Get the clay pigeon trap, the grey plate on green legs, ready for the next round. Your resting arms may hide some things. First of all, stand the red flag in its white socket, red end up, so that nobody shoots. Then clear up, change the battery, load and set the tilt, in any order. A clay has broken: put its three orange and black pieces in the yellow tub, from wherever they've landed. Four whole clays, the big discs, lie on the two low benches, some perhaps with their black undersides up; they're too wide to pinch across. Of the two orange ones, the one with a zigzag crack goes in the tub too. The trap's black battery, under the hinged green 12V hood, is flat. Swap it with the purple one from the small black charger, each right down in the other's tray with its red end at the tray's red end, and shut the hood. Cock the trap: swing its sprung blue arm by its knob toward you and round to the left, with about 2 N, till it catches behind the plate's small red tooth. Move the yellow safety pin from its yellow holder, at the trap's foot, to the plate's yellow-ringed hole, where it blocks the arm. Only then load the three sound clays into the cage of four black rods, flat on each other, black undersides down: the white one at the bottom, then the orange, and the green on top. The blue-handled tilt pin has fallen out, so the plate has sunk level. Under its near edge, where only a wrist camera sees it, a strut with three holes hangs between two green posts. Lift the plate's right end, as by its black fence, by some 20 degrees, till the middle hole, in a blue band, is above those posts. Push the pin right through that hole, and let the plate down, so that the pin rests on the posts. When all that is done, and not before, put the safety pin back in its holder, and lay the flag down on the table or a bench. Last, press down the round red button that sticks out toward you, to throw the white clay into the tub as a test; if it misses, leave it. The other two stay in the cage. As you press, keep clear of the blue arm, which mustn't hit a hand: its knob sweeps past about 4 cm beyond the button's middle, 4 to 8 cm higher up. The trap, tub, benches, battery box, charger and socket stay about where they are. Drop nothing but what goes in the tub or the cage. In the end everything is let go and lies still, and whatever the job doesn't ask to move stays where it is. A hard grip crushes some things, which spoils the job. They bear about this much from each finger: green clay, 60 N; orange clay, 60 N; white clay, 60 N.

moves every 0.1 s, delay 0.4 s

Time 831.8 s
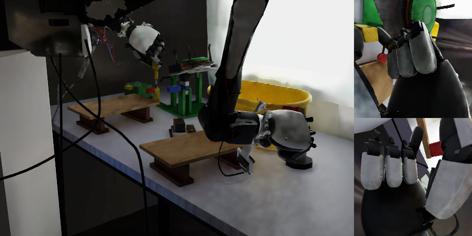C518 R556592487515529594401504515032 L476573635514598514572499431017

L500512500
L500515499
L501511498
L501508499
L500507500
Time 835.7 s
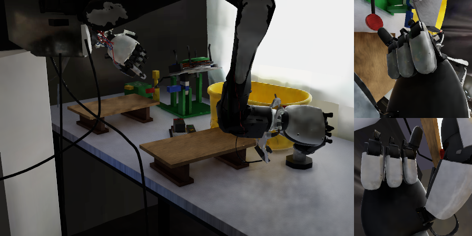C518 R572590497535520591406503535035 L461577612519597516568499426036

hold
hold
hold
hold
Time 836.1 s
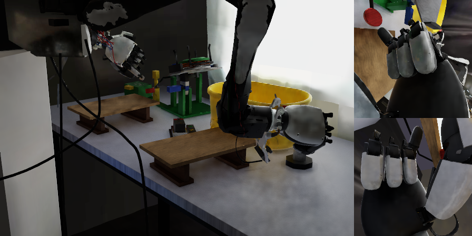C518 R572590497535520591406503535035 L460578610520597517568499426036

R500500500500500500462
R500500500500500500462
R500500500500500500475
R500500500500500500491
R500500500500500500491
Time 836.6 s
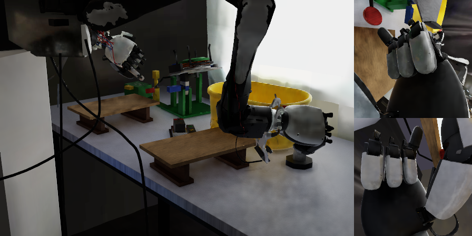C518 R572590497535520591406503535031 L460578610520597516568499426036

R500500500500500500491
hold
hold
hold
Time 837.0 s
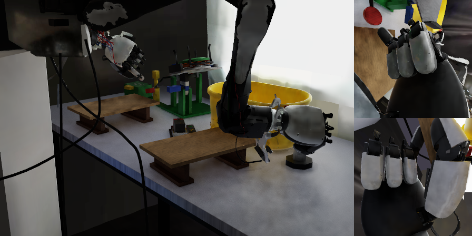C518 R572590497535520591406503535012 L460578610520597516568499426036

hold
R501495501
R502489501
R503483501
R502479501
R502476501
R501476500
R501472499
R502468498
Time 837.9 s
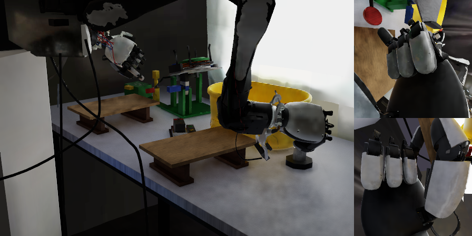C518 R572588497535522591406503535012 L460578610520597516568499426036

R500471491494501500491
R498476485488502501491
R495486482485502502491
R492493482484501503491
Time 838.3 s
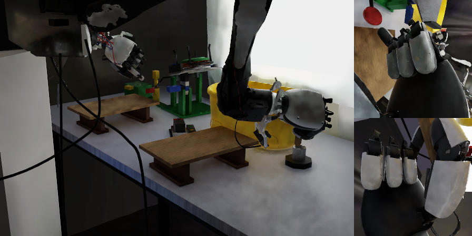C518 R571580499533521592406501534012 L460578610520597516568499426036

R491500481482501503491
R491503481482500503491
R493504481483500503491
R493506480482500504491
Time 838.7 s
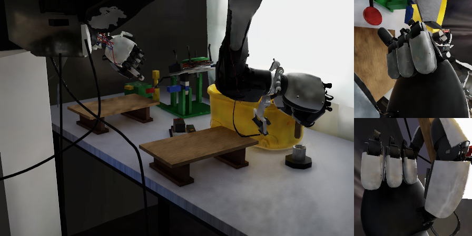C518 R568575494532542585406506533012 L460578610520597516568499426036

R494506480482500504491
R494507481483500504491
R495508481482499504491
R496509481482499504491
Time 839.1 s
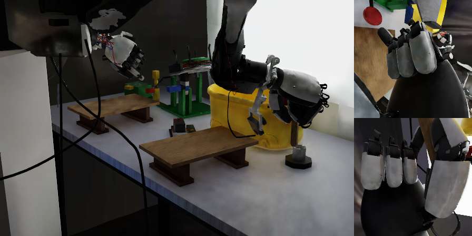C518 R565578488528562573405509530012 L460578610520597516568499426036

R497509483482499504491
R498509483482499504491
R500510484482499504491
R501510484482499505491
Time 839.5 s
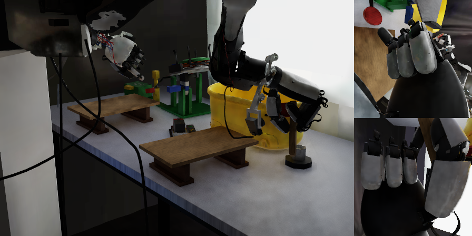C518 R562582480521582552403510524012 L460578610520597516568499426036

R501511486482499505491
R502511487482499505491
R503512488482499505491
R503512489482499505491
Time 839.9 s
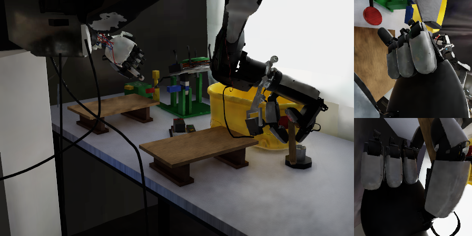C518 R560586474515593532402509518012 L460578610520597516568499426036

R503513489482499505491
R503515490482499506491
R503521492484500505491
R503524494487500504491
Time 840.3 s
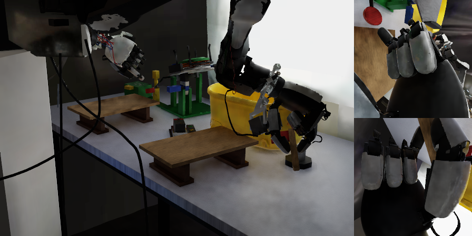C518 R560590469506599508401505513012 L460578610520597516568499426036

R502522494490500503491
R501518496494500501491
R501515497
R501512497
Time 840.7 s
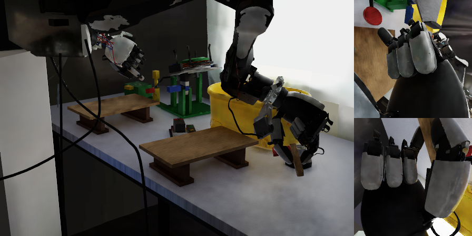C518 R561596467499599487401501510012 L460578610520597516568499426036

R501509496
R502507496
R502507496
R502507496
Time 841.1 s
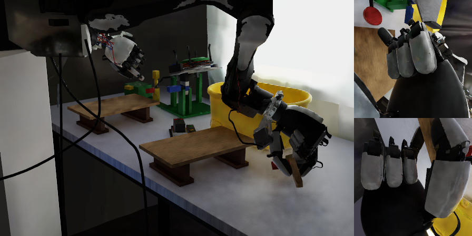C518 R561603466497598480401499510012 L460578610520597516568499426036

R502507496
R502504496
R502501496
R502499495
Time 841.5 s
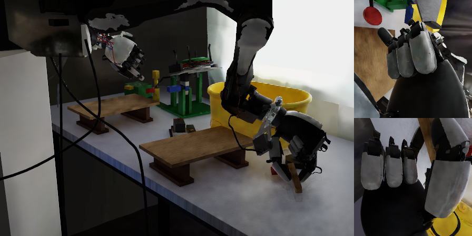C518 R561606466497598480401499510012 L460578610520597516568499426036

R502498495
R502498496
R501499498
hold
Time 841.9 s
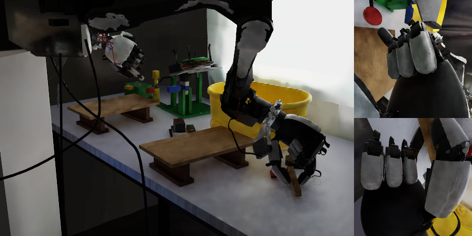C518 R561608466497598480400499510012 L460578610520597516568499426036

R501500499500501500539
R501499499500500500539
R501499500500500500531
R498500500500500501518
R498483500500500501512
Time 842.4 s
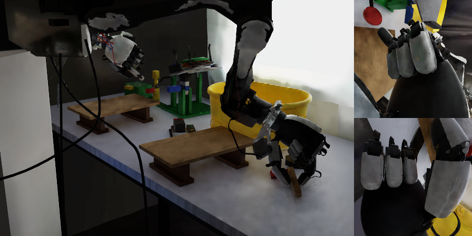C518 R561608466497598479400499510013 L460578610520597516568499426036

R498464499500500501508
R501448493501500499507
R503440484502501498506
R502438476502502498505
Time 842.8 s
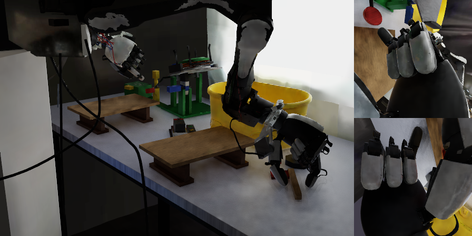C518 R562607465497598478401500510038 L460578610520597516568499426036

R501438473502502498505
R501460482502502498505
R501483491502503498505
R500496498501501500505
